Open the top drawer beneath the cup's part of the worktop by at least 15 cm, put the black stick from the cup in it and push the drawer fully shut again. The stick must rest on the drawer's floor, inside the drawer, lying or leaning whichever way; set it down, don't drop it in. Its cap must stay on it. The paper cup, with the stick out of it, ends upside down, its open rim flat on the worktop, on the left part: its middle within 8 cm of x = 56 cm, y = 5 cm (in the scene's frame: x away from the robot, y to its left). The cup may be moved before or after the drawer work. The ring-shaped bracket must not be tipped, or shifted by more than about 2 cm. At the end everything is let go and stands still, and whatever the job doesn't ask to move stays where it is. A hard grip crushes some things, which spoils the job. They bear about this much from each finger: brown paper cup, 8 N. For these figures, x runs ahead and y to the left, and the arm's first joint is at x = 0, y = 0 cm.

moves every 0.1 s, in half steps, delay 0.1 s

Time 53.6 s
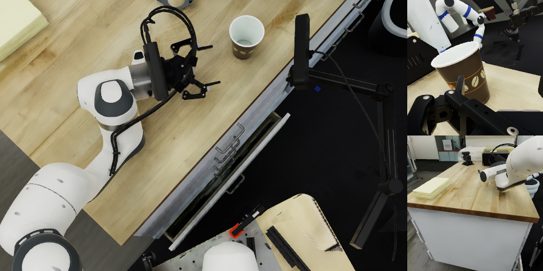C575 R513735358596509527523534409088e437679231

R505498541470496501500
R503498533477498500500
R502502515486498499500
R503504512488500500500
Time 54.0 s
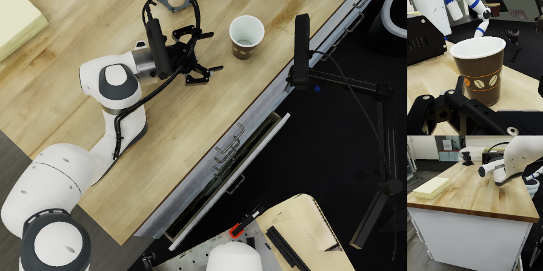C575 R514734366595513528526515405088e440675239

R503500512487498501500
R504500519487498501500
R506500518488500500500
R502504515488500500500
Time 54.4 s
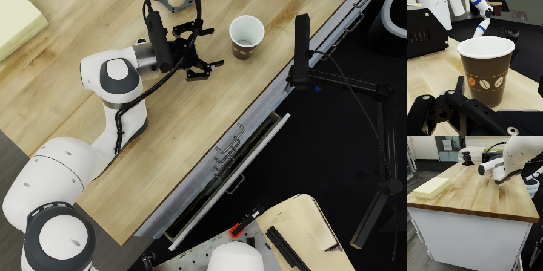C575 R514733369595515528527508404088e441673241

R501502513488500500500e514484520
R502500511491500501500
R504500507
hold
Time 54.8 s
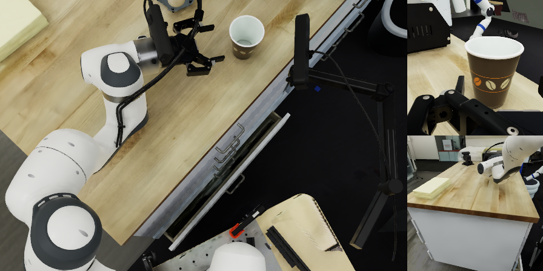C575 R515733371595516528528501404088e443671244

R499504498
hold
hold
hold
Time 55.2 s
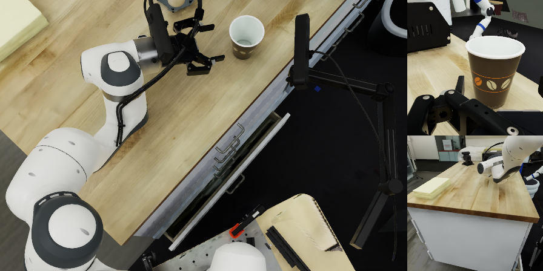C575 R515733372595516528528501404088e443671245

hold
R515508505
R528516509
R545524518
R548524519
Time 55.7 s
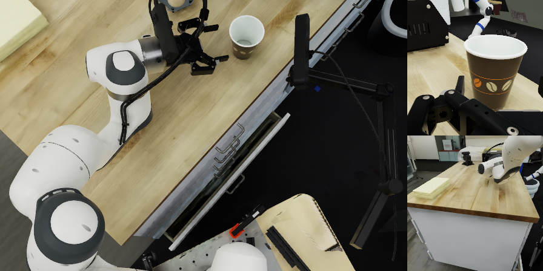C575 R519735373595516527527500404088e444672247

R530516512
R525508511
R524504509
R532506511
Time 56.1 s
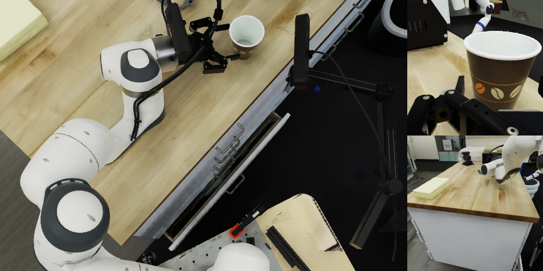C575 R525738375595517527527500404088e445674251

R521504509
R512500505
R511498503
R516500504e507492508
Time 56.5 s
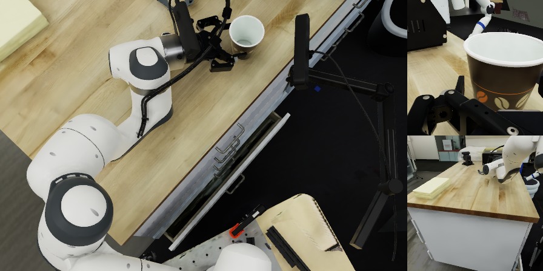C575 R530739377595517527527500404088e446675253

R517502506e508492509
R514502504
R512500505
R509500504
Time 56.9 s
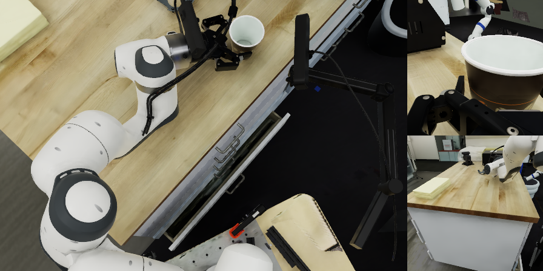C575 R533739377595516527527500404088e447675255

R506500503
hold
hold
hold
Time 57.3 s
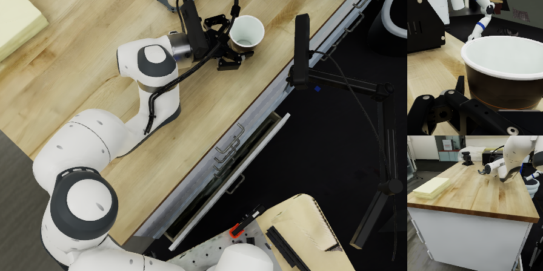C575 R534739378595517527527500404088e448675256

R500500500500498500486
R500498500500498500486
R500498500500500500490
R500500500
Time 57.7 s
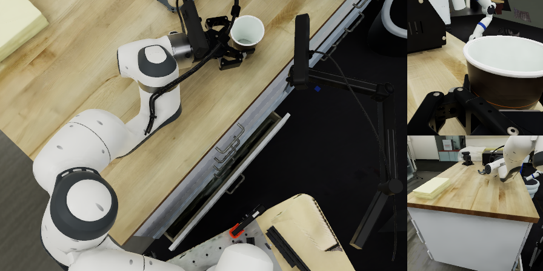C575 R534739378595517528528500404074e448675255

R494476497505502504500
R487452494512502509500
R463450480513504511500
R446470467513504511500
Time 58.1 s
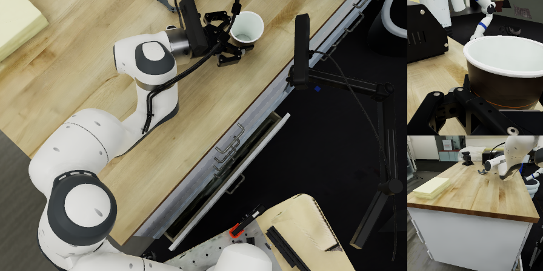C575 R532733378594519528527507404075e447671253

R437484463512504509500
R440484465511504507500
R443484466512506509500
R441488467512504509500e500470465
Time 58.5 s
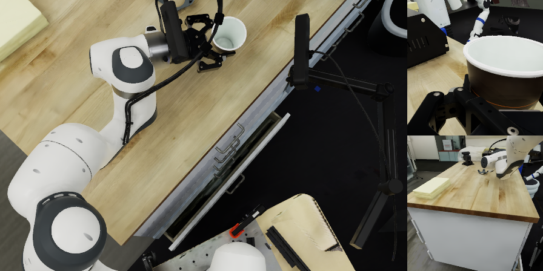C575 R521729372594522528524516404075e445666245

R439488466512504509500e500470465
R440486465512504509500
R446488471511504507500
R466494481505502504500
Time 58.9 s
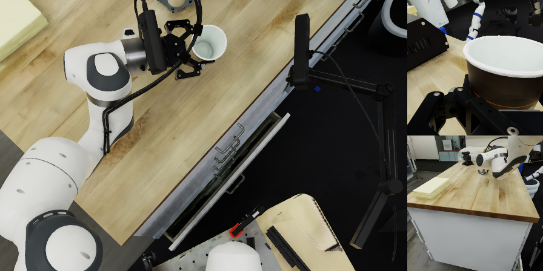C575 R506726364593526527520528406075e445661236

R475496485505502504500
R477494488506502506500
R469492483505502504500
R474494483504502502500
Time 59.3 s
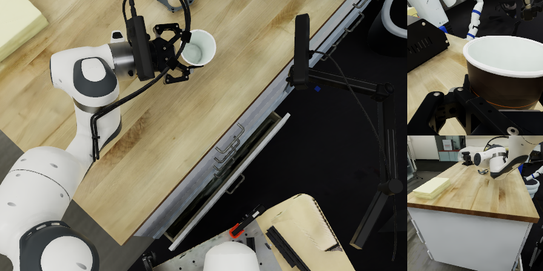C575 R500725361592527528518533407075e444660232

R482496489504502502500
R488496495502502503500e506488499
R487496494502502503500e506488499
R486498492
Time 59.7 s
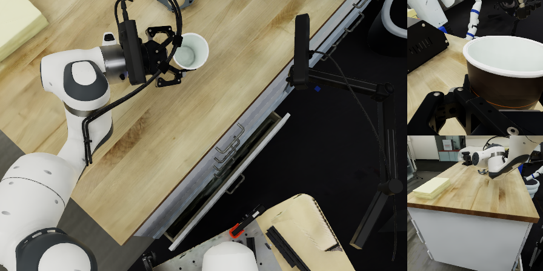C575 R497724359592528527517535408075e444659230

R487498494503502501500
R487498494
R494498497542514513500
R499500498582526526500
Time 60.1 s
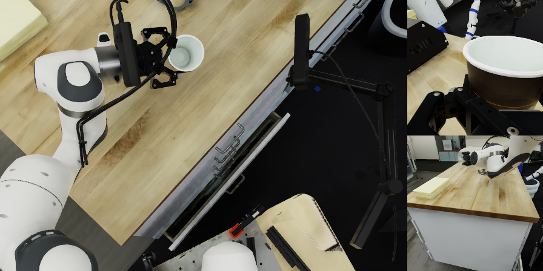C575 R494724358592528527515537408075e444658229

R500500500594528526500
R498502497594528526500
R499500498594530526500e482542485
R500500500592528527500e485540490
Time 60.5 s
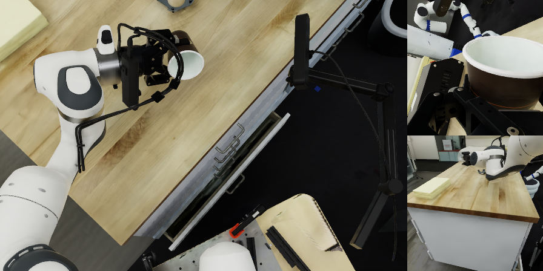C575 R494724358592529527487587452075e439668225

R501500502592528527500
R501500502594528526500
R499504498593530525500
R497502499592530527500e490552494
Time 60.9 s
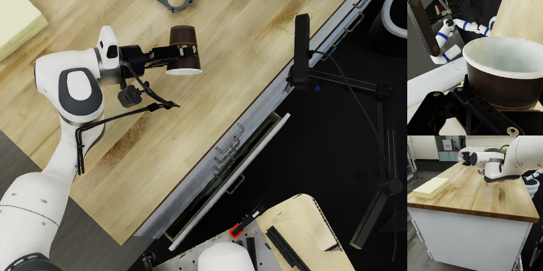C575 R494724358592528527463587533075e436679222

R498498501593530529500e495538499
R498498501593530529500
R500500500552516514500
R499504498510504501500
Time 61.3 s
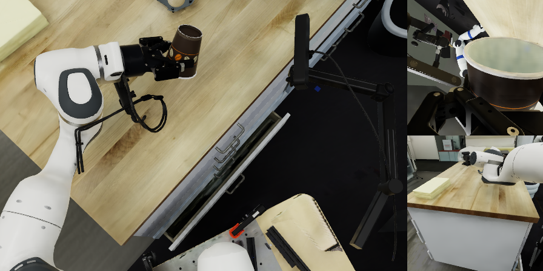C575 R494724358592529527463539584075e434688221

Re500486500
hold
hold
hold
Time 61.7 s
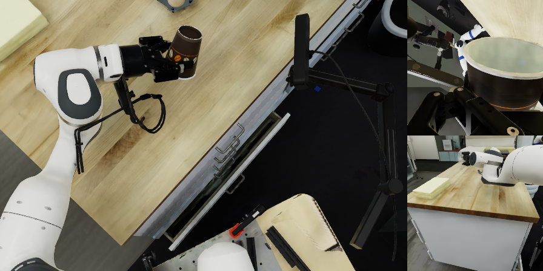C575 R494724358592529527464538585075e434689221

hold
hold
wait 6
R474508487506502503500
R448516475512504509500
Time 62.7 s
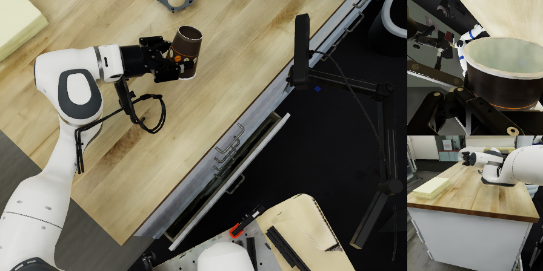C575 R493724358592529527464537586075e434689221

R430522462513506511500e500484472
R454514473508506507500e501478486
R463514480508506507500
R456518479511506507500
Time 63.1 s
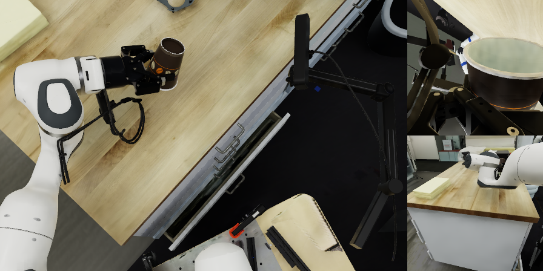C575 R482727352591532526464527589075e434687216

R434526466514506508500
R456516472509504504500e501492486
R462514478508504507500e500486493
R456518479512508509500
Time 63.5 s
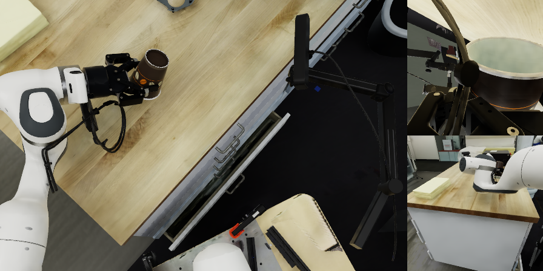C575 R472731347590534526466518592075e434687213

R435522468513508511500
R457520474507504505500
R463516480507504505500
R456518477512506509500e501492497
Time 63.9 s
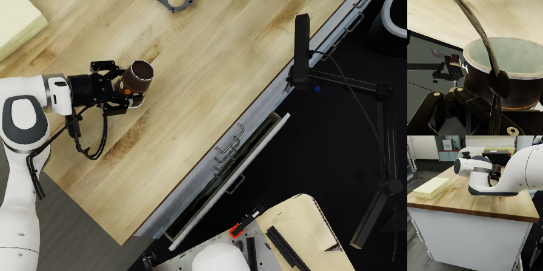C575 R462735342589538526469509595075e434686212

R438522469512506509500e501492495
R457516474508504507500
R488516491504504500500
R503526501
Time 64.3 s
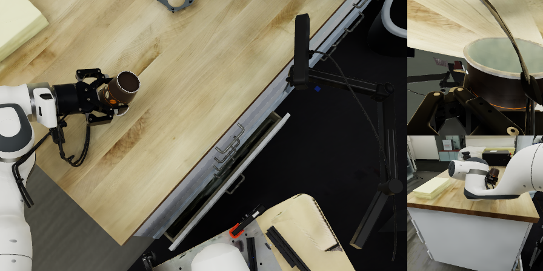C575 R453738338588541526471500596075e434685210

R495528499
R483520494
R480512493e501494506
R484512493e501492509
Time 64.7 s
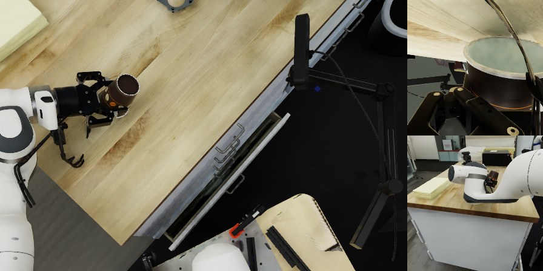C575 R452742337588540526472500596075e434687212

R488514495
R490514494
R493512495
R494512497
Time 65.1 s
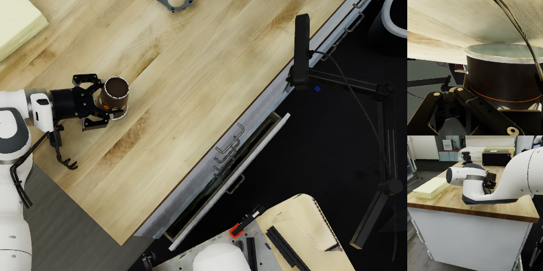C575 R449744337588540526472500596075e434686213

R492514498
R491514496
R495510496
R499504498
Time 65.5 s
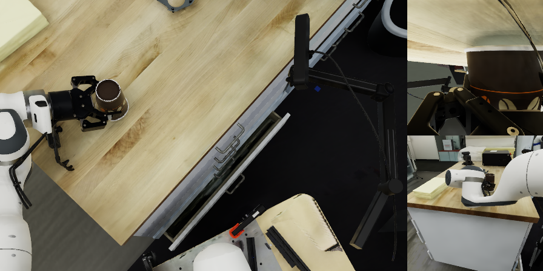C575 R448745336588540526472500596075e434687213

Re501494502
hold
hold
hold
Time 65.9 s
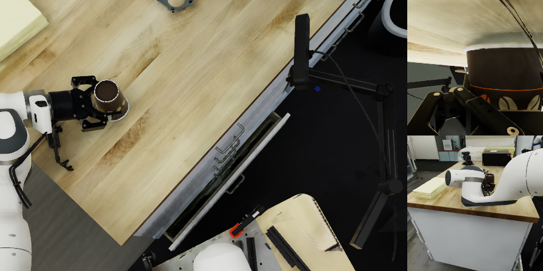C575 R447746336588540526472500596075e434687214

hold
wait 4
R500500500500500500513
R500500500500500500513
R500500500500500500510
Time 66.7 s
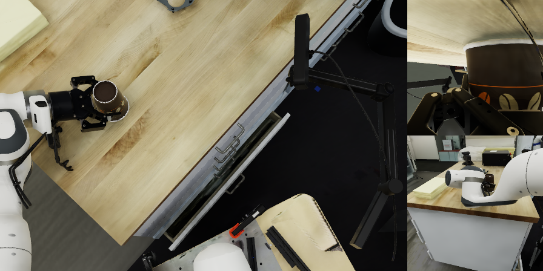C575 R447746336588540526472500596083e434687214

R502500499
R485490495
R472480491
R452466484
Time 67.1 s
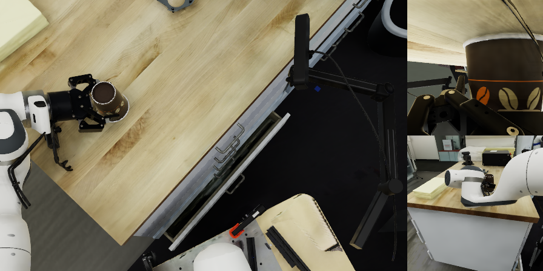C575 R446745336588540526472500596088e434686214

R446458483
R442440483
R440426484
R440414484e506466522
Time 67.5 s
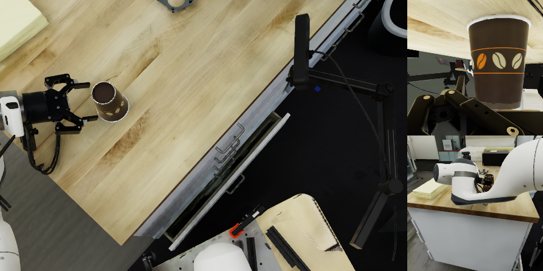C575 R434734332588540526472499596088e435683215

R443410485e507466528
R467448491
R490490499
R506514503
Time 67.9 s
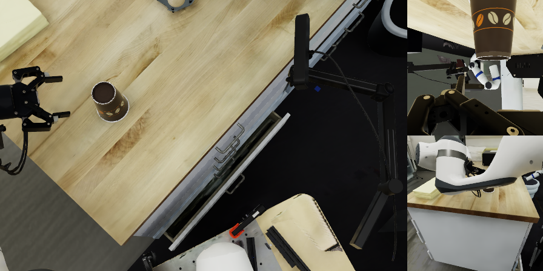C575 R425720329588540525472500596088e436677219

R501506502
hold
hold
hold
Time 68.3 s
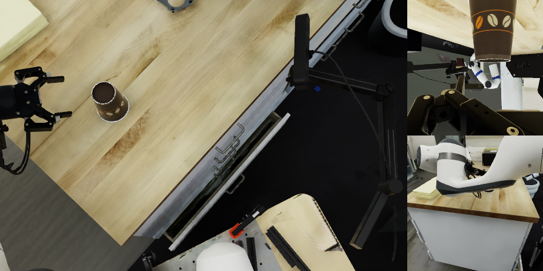C575 R425721330588540526472499596088e436678219

hold
hold
hold
hold
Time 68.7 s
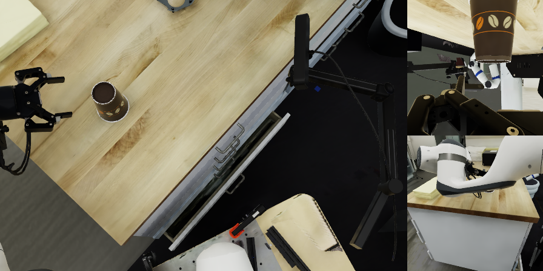C575 R425721329588540526472500596088e435678219

hold
hold
hold
hold
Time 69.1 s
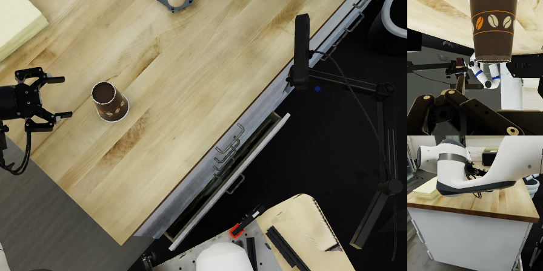C575 R425721330588540526472500596088e435678219

hold
hold
hold
hold
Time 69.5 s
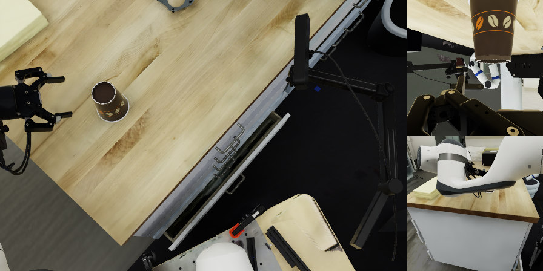C575 R425721330588540526472500596088e435678219

hold
hold
hold
hold
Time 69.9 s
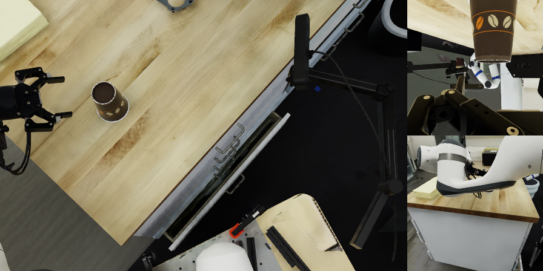C575 R425721330588540526472500596088e435678219

done
